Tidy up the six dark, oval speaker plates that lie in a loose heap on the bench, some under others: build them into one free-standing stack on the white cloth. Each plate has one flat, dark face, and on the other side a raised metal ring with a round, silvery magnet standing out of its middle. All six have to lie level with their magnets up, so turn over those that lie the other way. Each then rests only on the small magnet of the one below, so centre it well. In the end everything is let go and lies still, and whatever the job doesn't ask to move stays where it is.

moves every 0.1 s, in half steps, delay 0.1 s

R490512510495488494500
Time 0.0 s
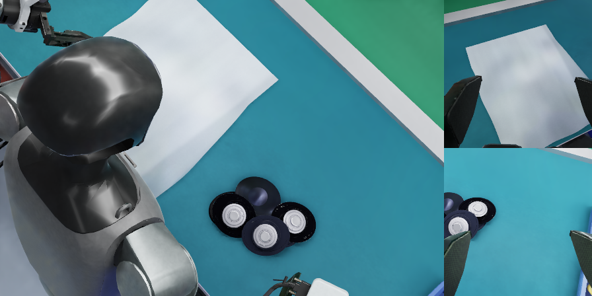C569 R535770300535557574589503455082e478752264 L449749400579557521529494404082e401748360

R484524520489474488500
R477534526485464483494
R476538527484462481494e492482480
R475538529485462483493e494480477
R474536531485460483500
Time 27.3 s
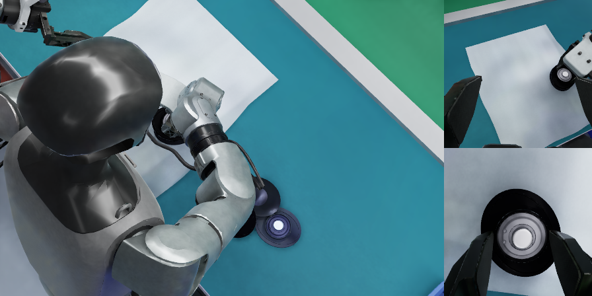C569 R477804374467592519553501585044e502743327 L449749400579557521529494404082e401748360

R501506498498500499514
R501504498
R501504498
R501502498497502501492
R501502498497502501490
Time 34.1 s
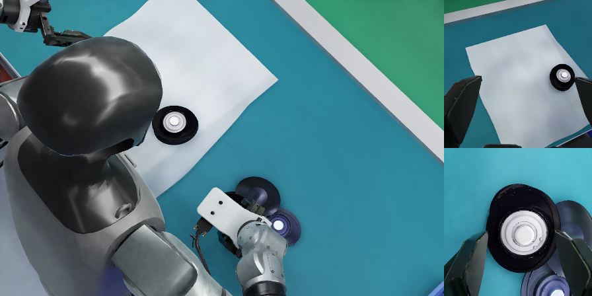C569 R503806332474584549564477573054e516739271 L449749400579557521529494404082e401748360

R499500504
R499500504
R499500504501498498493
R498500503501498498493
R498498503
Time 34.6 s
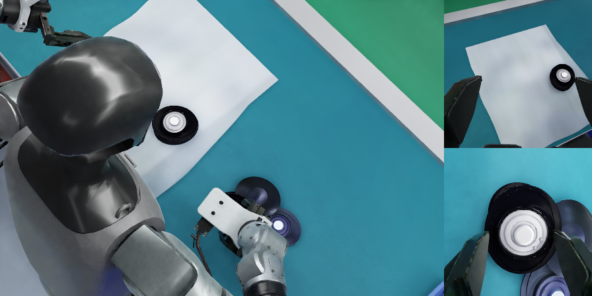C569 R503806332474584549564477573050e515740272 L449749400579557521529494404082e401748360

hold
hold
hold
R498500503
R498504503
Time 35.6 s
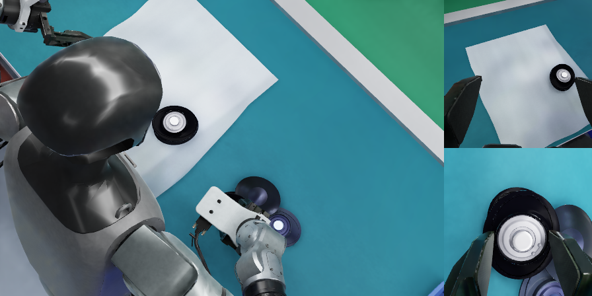C569 R502807333474583549563476574044e516740272 L449749400579557521529494404082e401748360

R504482498494500501490
R501462498492498502490
R492450504481494506490
R484450513475492512490
R481458514468492512490
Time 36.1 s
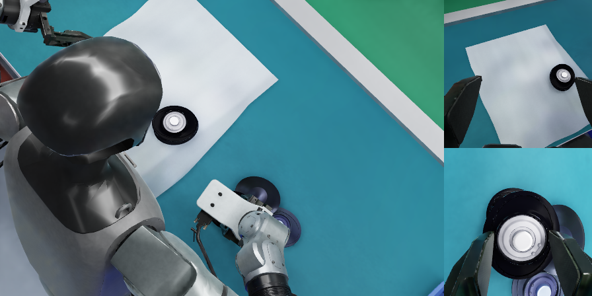C569 R503801333473586542561481577044e518738274 L449749400579557521529494404082e401748360

R480464508465492512490
R484478501474494509490
R488494492485498507490
R494500491494500505490
R497498498
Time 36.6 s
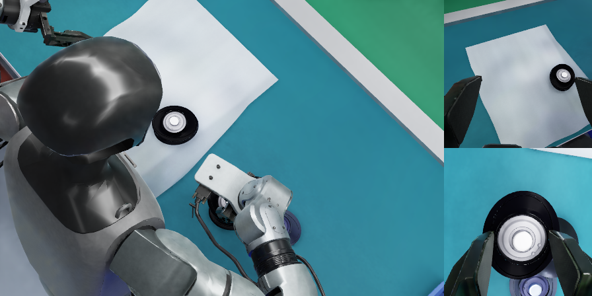C569 R501795335467591526558497582044e522738283 L449749400579557521529494404082e401748360

hold
hold
hold
hold
hold
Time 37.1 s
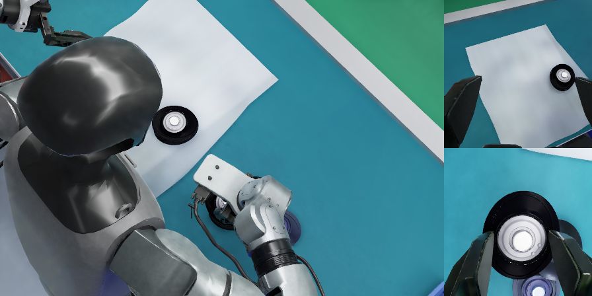C569 R500795335465590525557499582044e522738283 L449749400579557521529494404082e401748360

hold
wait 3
R485500526499500497490
R469500552497498498490
R474504541
R478510536493500495490
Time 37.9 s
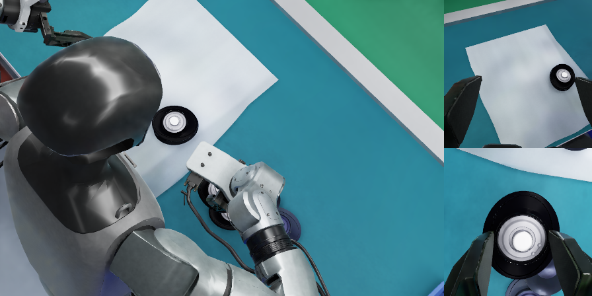C569 R496793341464590526556499583044e522740289 L449749400579557521529494404082e401748360

R474508545493498495490
R462504566496496495490
R466510564495498494490
R466512564495500494490
R466512564495498494490
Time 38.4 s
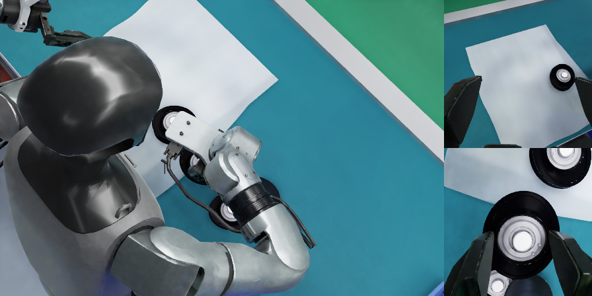C569 R488794353464591522554500584044e519743305 L449749400579557521529494404082e401748360

R467514565495500494490
R470516562496500495490
R474516555
R481512545498498496490
R491508528
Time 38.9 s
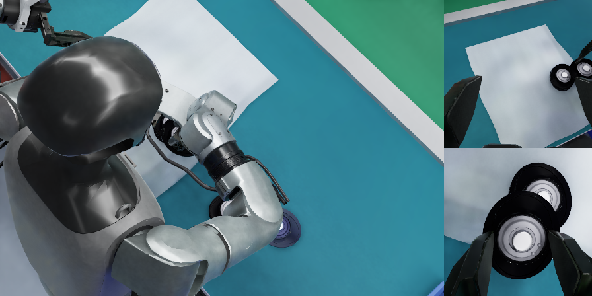C569 R480796366465592519553503584044e511743319 L449749400579557521529494404082e401748360

R491508523
R488510521
R487512523
R489510519
R492508519
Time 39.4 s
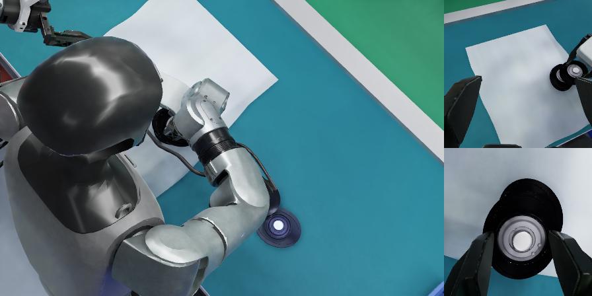C569 R478798370466592517553504584044e506743324 L449749400579557521529494404082e401748360

R491506516
R493504514
R493504514
R493502514
R491502513
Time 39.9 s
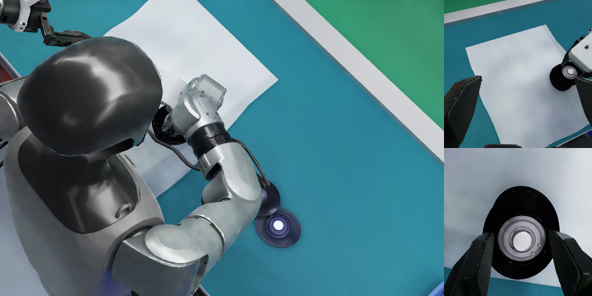C569 R477800373466592517554504584044e504743326 L449749400579557521529494404082e401748360

R494500508
R495498507
R495498507
R497498505
R497498505
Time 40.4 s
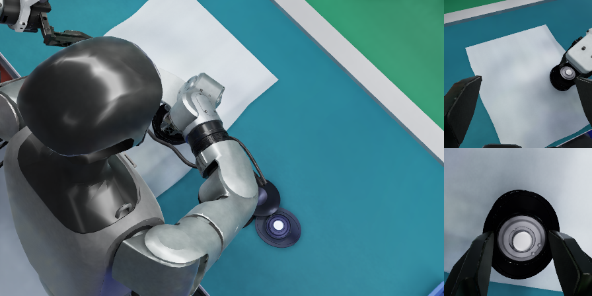C569 R477801374466592517554504584044e503742327 L449749400579557521529494404082e401748360

R497496505
R498498503
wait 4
R498504499
R498506499
R498506499
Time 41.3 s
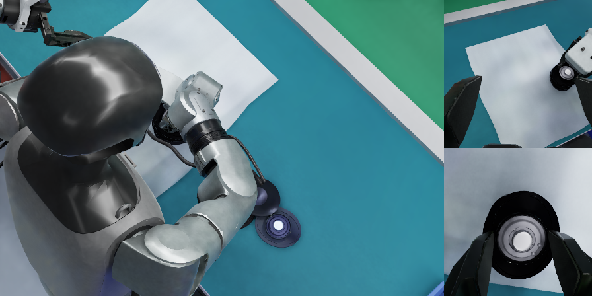C569 R477800374467593518553502585044e502742327 L449749400579557521529494404082e401748360

R501506498
R501504498498502499514
R501504498
R502504497
R504504498500500500492
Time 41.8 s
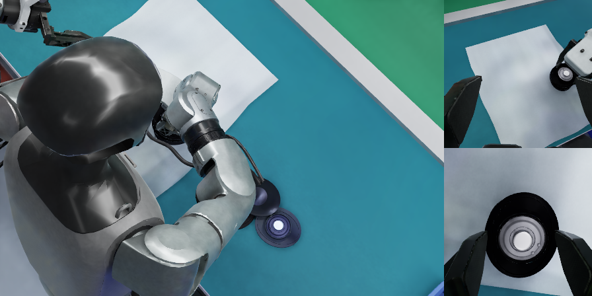C569 R476801375467593518552502585055e502742327 L449749400579557521529494404082e401748360

R501502498500500500491
R501500498500500500494
hold
hold
hold
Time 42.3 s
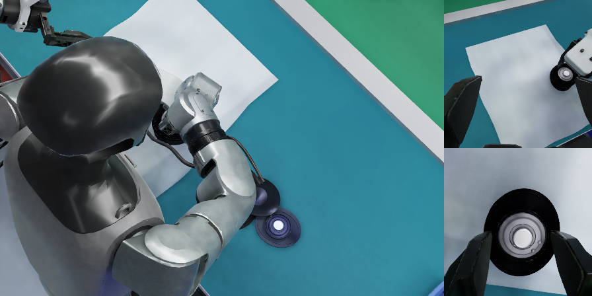C569 R477801374467593518553502585047e502742327 L449749400579557521529494404082e401748360

R497486501500500500508
R499472502500500500508
R499462502500500500505
R499458502
R497470501
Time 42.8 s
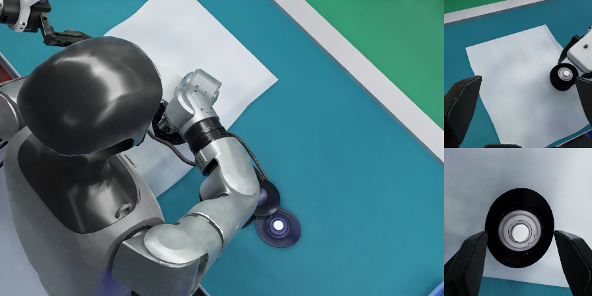C569 R477797374469593519553501585054e503741328 L449749400579557521529494404082e401748360

R496482499
R496492502
R498494503
R498494503
R498496503
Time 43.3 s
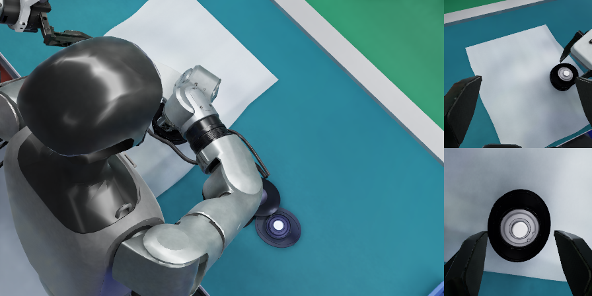C569 R477795374469593519553501585054e504740328 L449749400579557521529494404082e401748360

hold
hold
hold
hold
R522504479498500499500
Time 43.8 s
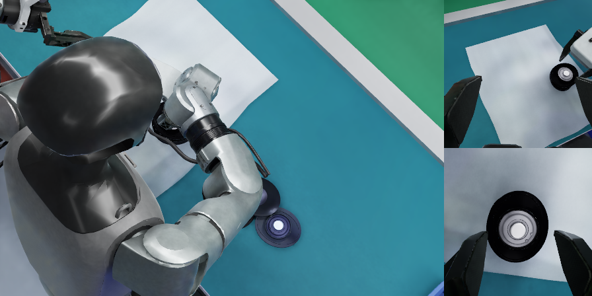C569 R477794375469593519553501585054e505740327 L449749400579557521529494404082e401748360

R544506460497498498500
R540504460
R536506455496494495511
R541508451496496495511
R555510441495496494506
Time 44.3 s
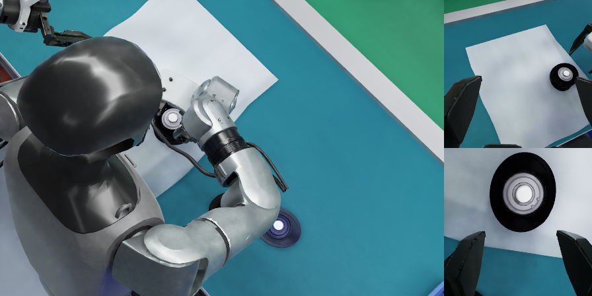C569 R486795368470594517553502585061e511741322 L449749400579557521529494404082e401748360

R537506457
R534506458497494498506
R542508454496496495506
R558510441495498494500
R537506457
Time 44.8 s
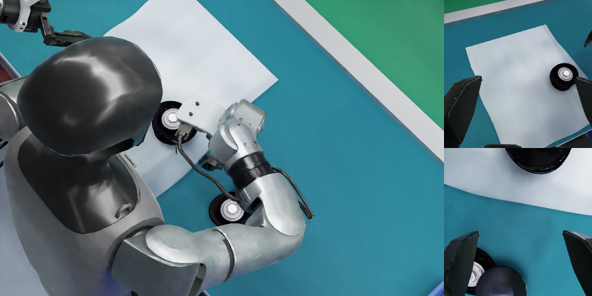C569 R497797357473596513553503585070e518740313 L449749400579557521529494404082e401748360

R538506458498496496507
R542508456498496496507
R551510450496498495500
R540508460496496495500
R523504477
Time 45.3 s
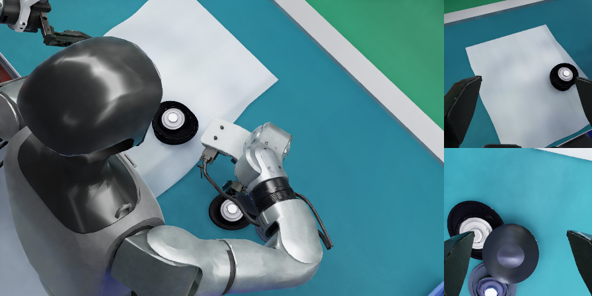C569 R507798347476597510552504585077e523738304 L449749400579557521529494404082e401748360

R520504478499496497505
R520506478499498497505
R525506474
R520504482499498497500
R519502484
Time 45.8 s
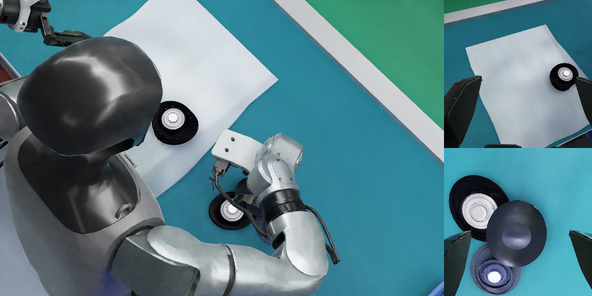C569 R511799343477597508551505586081e524736299 L449749400579557521529494404082e401748360

R516502487
R517504485498502496500
R516504487
R518504488
R519504486
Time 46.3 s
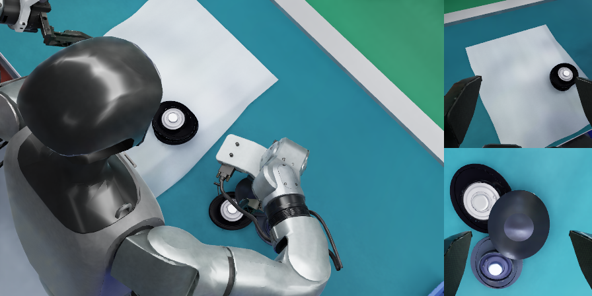C569 R513799341477597508550504587081e525735298 L449749400579557521529494404082e401748360

R516504487
R512504489e497508491
R510502492e496508492
R511500498
R510500500
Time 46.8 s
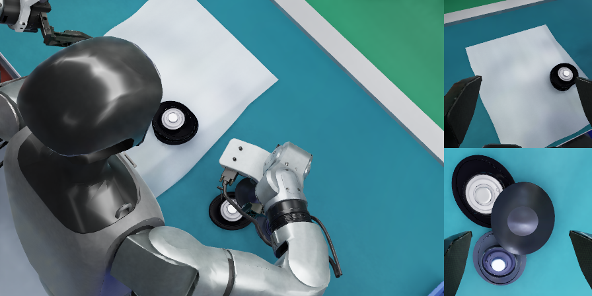C569 R514800340477597508550505587081e525736296 L449749400579557521529494404082e401748360

R507502497
R507502497
R504502498
hold
hold
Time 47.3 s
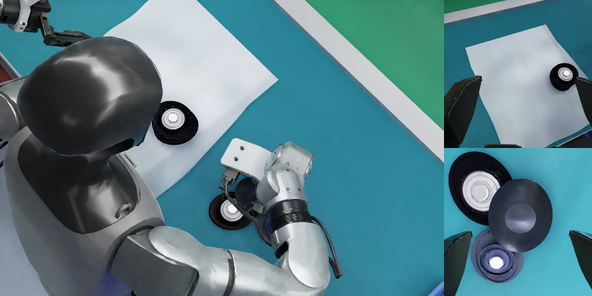C569 R515800340478597508550504586081e525736296 L449749400579557521529494404082e401748360

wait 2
R500520500498502499500
R496540502497502498500
R495548504
R494546501497500498500
R496534499
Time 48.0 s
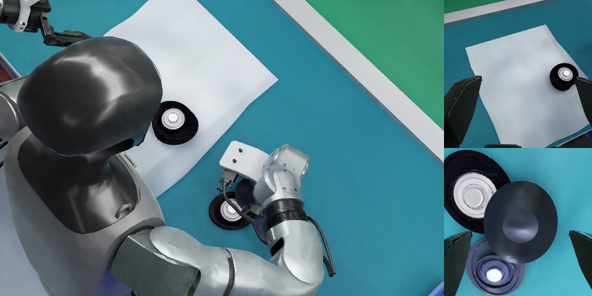C569 R515805340479598507552505585081e523739298 L449749400579557521529494404082e401748360

R494526498
R496514499
R496508499
R494504501
R493502500
